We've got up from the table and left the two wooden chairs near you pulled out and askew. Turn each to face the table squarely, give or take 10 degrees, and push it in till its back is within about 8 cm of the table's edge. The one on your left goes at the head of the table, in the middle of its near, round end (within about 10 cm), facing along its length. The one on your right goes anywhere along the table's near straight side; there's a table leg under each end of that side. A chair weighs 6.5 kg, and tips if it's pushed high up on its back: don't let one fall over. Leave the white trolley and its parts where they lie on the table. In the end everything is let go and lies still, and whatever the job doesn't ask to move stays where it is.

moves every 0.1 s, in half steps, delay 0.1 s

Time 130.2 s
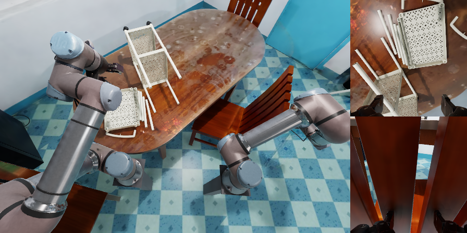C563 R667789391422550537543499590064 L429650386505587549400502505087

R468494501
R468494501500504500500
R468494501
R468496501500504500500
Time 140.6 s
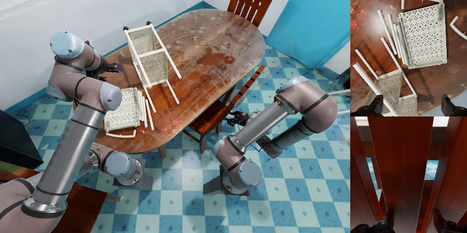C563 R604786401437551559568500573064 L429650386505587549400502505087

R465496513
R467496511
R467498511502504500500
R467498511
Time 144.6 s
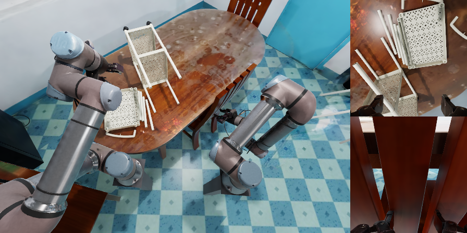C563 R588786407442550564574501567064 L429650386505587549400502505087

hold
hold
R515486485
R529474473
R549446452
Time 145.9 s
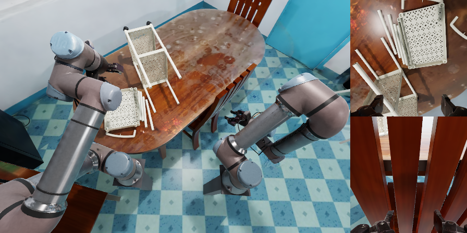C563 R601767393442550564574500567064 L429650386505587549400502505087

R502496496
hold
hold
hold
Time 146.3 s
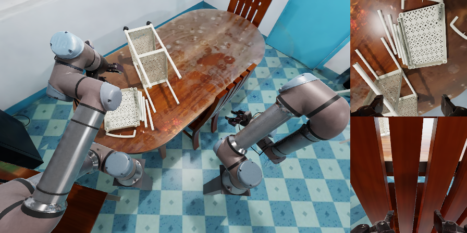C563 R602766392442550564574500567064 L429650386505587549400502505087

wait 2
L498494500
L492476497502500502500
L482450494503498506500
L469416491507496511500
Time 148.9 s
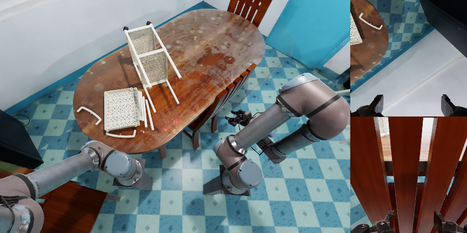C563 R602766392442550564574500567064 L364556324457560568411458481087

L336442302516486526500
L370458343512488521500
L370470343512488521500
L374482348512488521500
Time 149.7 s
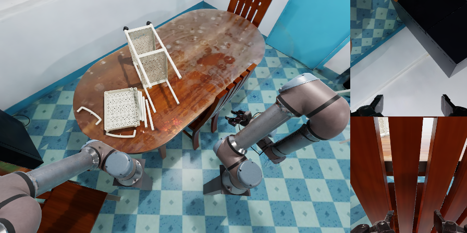C563 R602766392442550564574500567064 L331548285441543568423446467087

L435510424507494511500
L460506454503496506500
L476504476
L485504485
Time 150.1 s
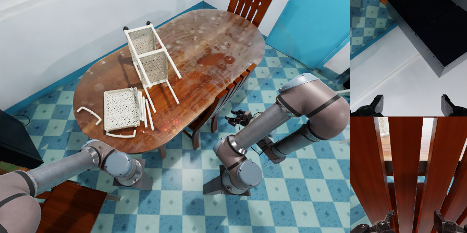C563 R602766392442550564574500567064 L324549276437539568426444463087

L494500495
hold
hold
hold
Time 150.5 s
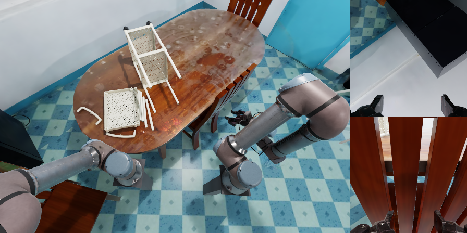C563 R602766392442550564574500567064 L323550275437539567426444463087

L489494489508498499500
L452486449526494496500
L398478386555486491500
L328484303588474482500
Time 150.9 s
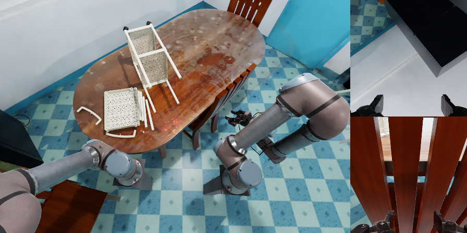C563 R602766392442550564574500567064 L321549273436536568426445461087

L346490323578476483500
L292522254599466473500
L339528306574474477500
L282582233596462465500
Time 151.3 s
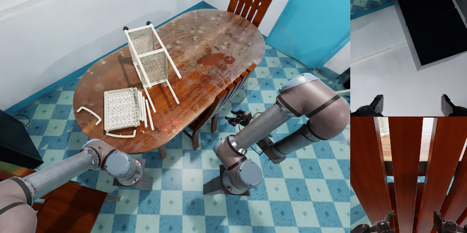C563 R602766392442550564574500567064 L299547248430515570429472435087

L329578289573470471500
L370568339554478477500
L324636281574468465500
L362616326557474471500
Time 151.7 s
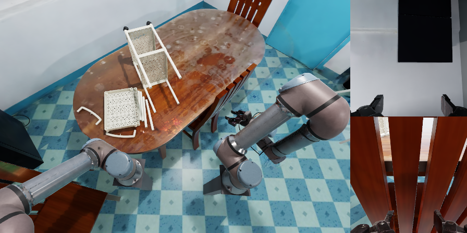C563 R602766392442550564574500567064 L281554226424504564435498424087

L388598361546480476500
L339684304566468460500
L372656343553476467500
L397632374543480474500
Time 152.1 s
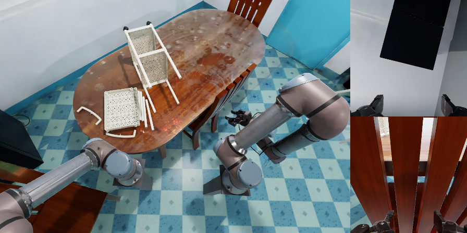C563 R602766392442550564574500567064 L262572202416499555447528420087

L361722332558472457500
L392684367546478464500
L413654396537482471500
L391738371548476456500
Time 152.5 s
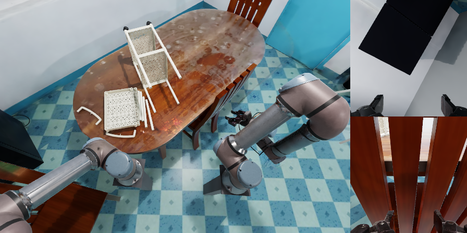C563 R602766392442550564574500567064 L248593185411501546461551424087

L420686406537480465500
L398772384551474451500
L424722411540480462500
L426748415542480458500
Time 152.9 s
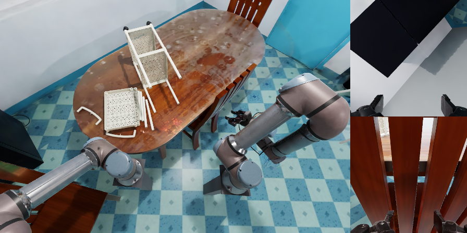C563 R602766392442550564574500567064 L237618173408509538478569431087

L449686441529486469500
L458664452525488472500
L473612469516492481500
L484572480511496487500
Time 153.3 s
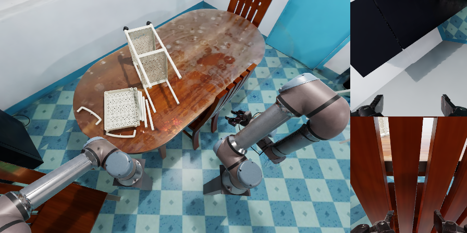C563 R602766392442550564574500567064 L231640166407516534491579439087

L491542489507498493500
L495524493504500496500
L496516496
L498512496
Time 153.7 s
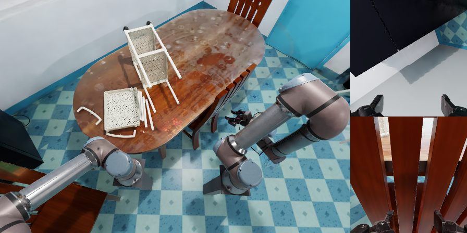C563 R602766392442550564574500567064 L230644165408518534494581441087

L498506496
hold
hold
hold
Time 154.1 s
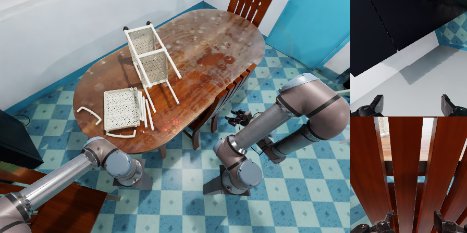C563 R602766392442550564574500567064 L230646164408518534494581442087

hold
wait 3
L499518492502496496500
L491572471511490485500
L483658440525480466500
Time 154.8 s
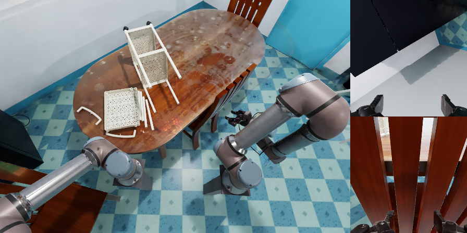C563 R602766392442550564574500567064 L230646164408518534495581442087

L484764412539470445500
L487740422537474451500
L500822416546466436500
L506750440535474449500
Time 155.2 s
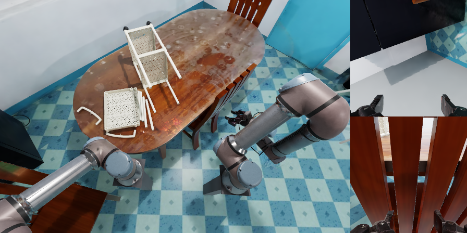C563 R602766392442550564574500567064 L228669156409530528514587453087

L528840438545468432500
L528766456535476445500
L525702472526482458500
L554784479536476441500
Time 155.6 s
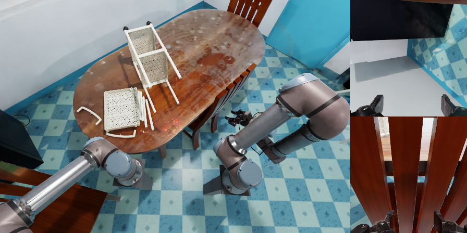C563 R602766392442550564574500567064 L229704148415547524540587470087

L545726488529480452500
L590840500541472425500
L578774505532478441500
L564708508524484454500
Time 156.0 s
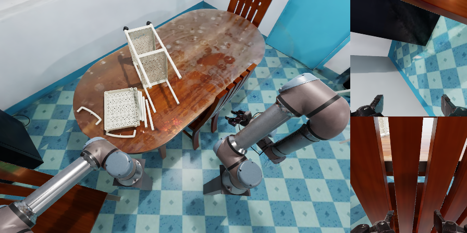C563 R602766392442550564574500567064 L235734146425562524561578486087

L604774530532482437500
L586714526525486450500
L641800555535482425500
L616736549528486440500
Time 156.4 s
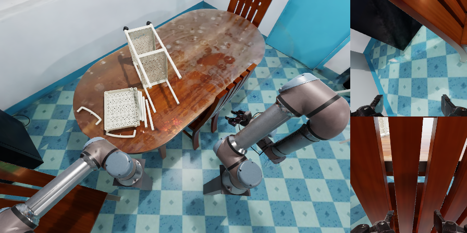C563 R602766392442550564574500567064 L246764148440575527578563500087

L591676541522490454500
L629714564526490440500
L669746588531490427500
L647710578526492436500
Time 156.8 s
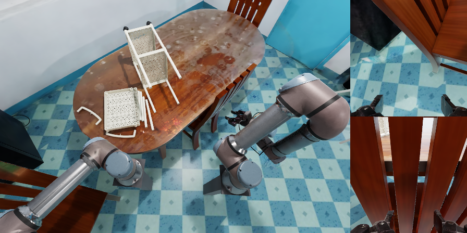C563 R602766392442550564574500567064 L261794155460585534592538512087

L668714592526492432500
L624648570519496452500
L622636572518496454500
L599604559515498463500
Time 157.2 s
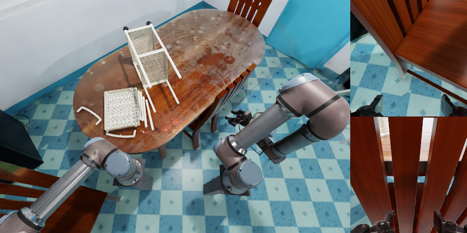C563 R602766392442550564574500567064 L279817164481589542598512517087

L572574545511498473500
L548548529508500483500
L527526517505500490500
L515514509503500494500
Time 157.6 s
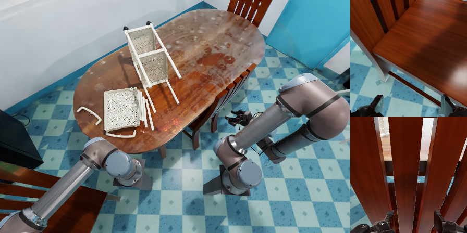C563 R602766392442550564574500567064 L287826169490588546598501518087

L508508505
L504504502
L502504502
hold
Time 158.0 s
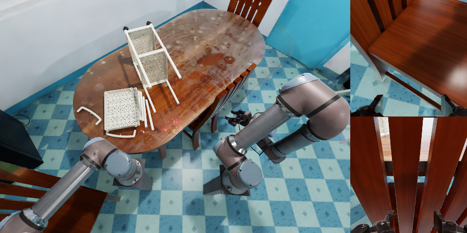C563 R602766392442550564574500567064 L288827170492588546598500518087

hold
hold
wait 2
L498510500500500500460
L498524500500500500460
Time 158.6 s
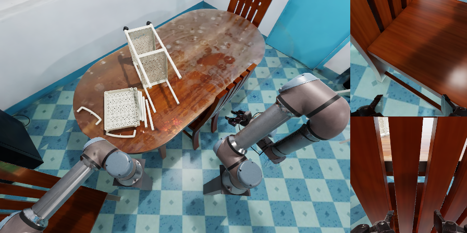C563 R602766392442550564574500567064 L289827170492588546598500518087

L496536502500500500460
L496546502
L496550502500500502460
L496550502500500502460
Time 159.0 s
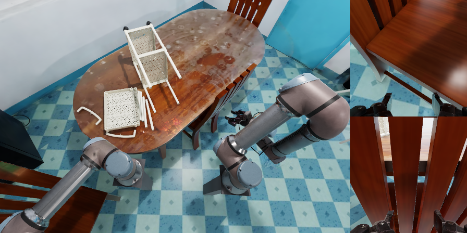C563 R602766392442550564574500567064 L288831170492588546598499518057

L496550504500500502460
L497550506500500500460
L497550506500500500460
L497548508500500500469
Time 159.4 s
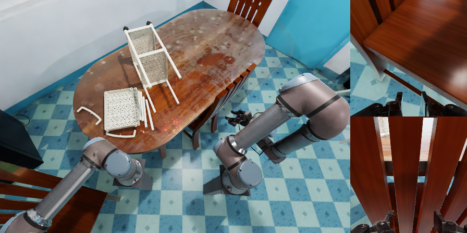C563 R602766392442550564574500567064 L288838171492588546598500518017

L499548508500500500483
L499548508500500500492
L499548508500500500495
L499548512
